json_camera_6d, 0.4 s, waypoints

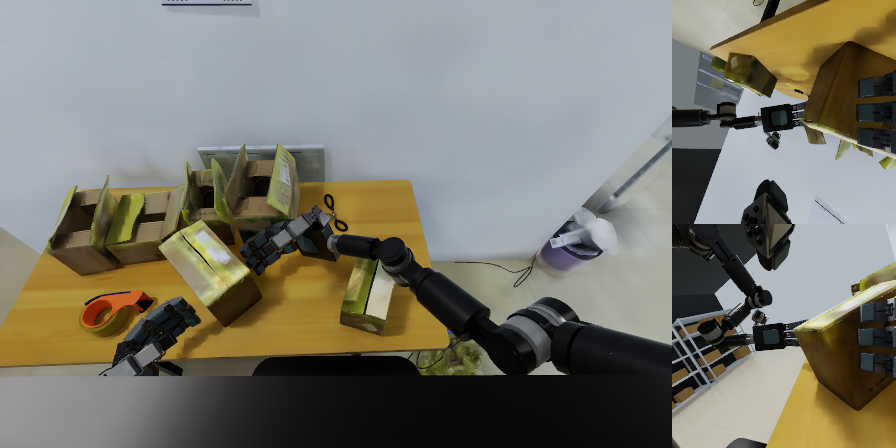R -168 76 751, -59 55 -59, 40 -44 -80, 114, tips -110 -42 144, -162 -174 129, -136 -195 129, -108 -213 121. L -330 225 664, 87 -49 5, -6 1 100, 114, tips -110 43 144, -161 174 131, -134 194 129, -107 213 121. Base. Head 0 54. Camera 860, 0 -58 -81
{"right": {"position": [-0.168, 0.076, 0.751], "rotation": [0.703, 0.711, -0.032, 0.404, -0.436, -0.804], "gripper": 0.114, "thumb": [-0.110, -0.042, 0.144], "index": [-0.162, -0.174, 0.129], "middle": [-0.136, -0.195, 0.129], "ring": [-0.108, -0.213, 0.121]}, "left": {"position": [-0.330, 0.225, 0.664], "rotation": [0.492, 0.871, 0.019, -0.057, 0.010, 0.998], "gripper": 0.114, "thumb": [-0.110, 0.043, 0.144], "index": [-0.161, 0.174, 0.131], "middle": [-0.134, 0.194, 0.129], "ring": [-0.107, 0.213, 0.121]}, "base": [0.000, 0.000, 0.000], "head": [0.000, 0.948]}

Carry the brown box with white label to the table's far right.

{"right": {"position": [-0.169, 0.073, 0.753], "rotation": [0.712, 0.697, -0.090, 0.401, -0.509, -0.761], "gripper": 0.114, "thumb": [-0.109, -0.042, 0.144], "index": [-0.161, -0.173, 0.129], "middle": [-0.136, -0.194, 0.129], "ring": [-0.108, -0.212, 0.121]}, "left": {"position": [-0.330, 0.226, 0.664], "rotation": [0.492, 0.870, 0.019, -0.057, 0.010, 0.998], "gripper": 0.114, "thumb": [-0.109, 0.043, 0.144], "index": [-0.160, 0.174, 0.131], "middle": [-0.134, 0.194, 0.129], "ring": [-0.107, 0.213, 0.121]}, "base": [0.000, 0.000, 0.000], "head": [0.000, 0.946]}
